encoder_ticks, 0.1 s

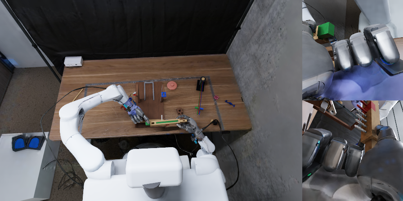R joints -68 -23 -11 -57 57 66 65, 356 -185 146, -3 98 17, -100 -2 -3, 26, tips -60 -149 236, -58 -184 236, -27 -148 136, -6 -149 133, 15 -156 127. L joints -24 45 99 -96 -61 50 -49, 348 9 159, -84 -54 -5, 4 4 -100, 23, tips -53 156 228, -52 186 228, -23 156 128, -4 159 124, 14 165 116. Camera -113 17 1304, 48 -2 -87, -4 -100 0
1272,1787,1925,1400,2698,2804,2783,26,-60,-149,236,-58,-184,236,-27,-148,136,-6,-149,133,15,-156,127,1779,2556,3176,954,1359,2622,1492,23,-53,156,228,-52,186,228,-23,156,128,-4,159,124,14,165,116

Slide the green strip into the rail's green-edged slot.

1272,1787,1925,1400,2699,2804,2783,0,-60,-148,236,-58,-184,236,-27,-148,137,-6,-149,133,15,-156,127,1775,2552,3181,976,1374,2614,1469,26,-53,156,228,-52,186,228,-23,156,128,-4,159,124,14,165,116
